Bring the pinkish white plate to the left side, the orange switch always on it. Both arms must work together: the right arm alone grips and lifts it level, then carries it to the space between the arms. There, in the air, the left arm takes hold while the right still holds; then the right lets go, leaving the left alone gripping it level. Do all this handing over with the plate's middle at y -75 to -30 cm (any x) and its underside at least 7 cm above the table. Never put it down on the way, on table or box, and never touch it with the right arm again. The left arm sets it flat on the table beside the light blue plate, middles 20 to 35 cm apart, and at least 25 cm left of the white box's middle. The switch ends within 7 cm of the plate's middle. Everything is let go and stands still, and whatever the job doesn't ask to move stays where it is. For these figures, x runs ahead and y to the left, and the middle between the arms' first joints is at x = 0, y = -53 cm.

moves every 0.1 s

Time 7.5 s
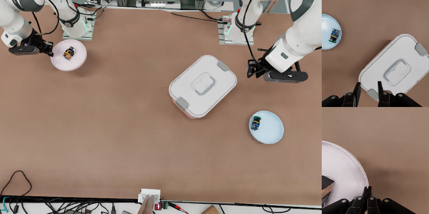C572 R364721392513599502401513502003e361601498 L589668336492600505400492500034e624594449

R586486490498503501497 L441509534497499502500
R584485488497503501497 L440508534497499503500
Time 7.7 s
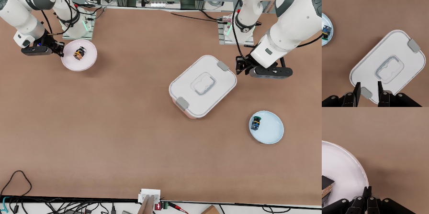C572 R378720391513599502401513502003e359601497 L580670340491599504400491501034e623594451

R583483484497503501497 L441508534497500503500
R582483480497504501497 L442508534497500503500
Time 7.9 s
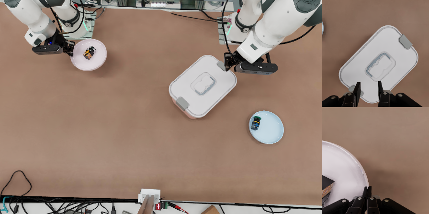C572 R388718390513599501401513502003e358601496 L573671344490599504401490502034e622594453

R583485477499504501497 L442507534497500503500
R583488475499504501497 L442507534497500503500
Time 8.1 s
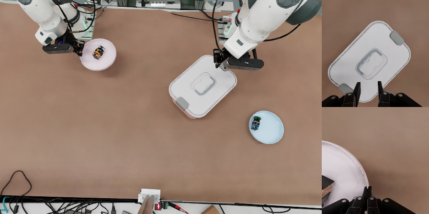C572 R401715389513599500401513502003e359599493 L563673348489599504401489503034e622594454

R584490474500503501497 L442507533498499503500
R586491473500503501497 L442507533498499503500
